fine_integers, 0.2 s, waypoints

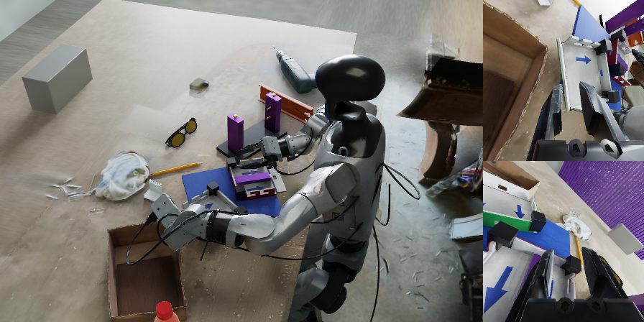R 275 -24 132, 85 47 -26, 52 -64 56, 33. L 309 219 114, 24 -72 -65, -51 -66 55, 18. Camera -112 938 1047, 28 -70 -66, -93 -38 0
27485,-2398,13236,20585,13020,18683,3278,30927,21906,11441,22853,-5150,5590,1812

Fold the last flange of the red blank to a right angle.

25678,-3959,13874,16335,14323,20150,3082,30934,21915,11439,22848,-5144,5583,1774
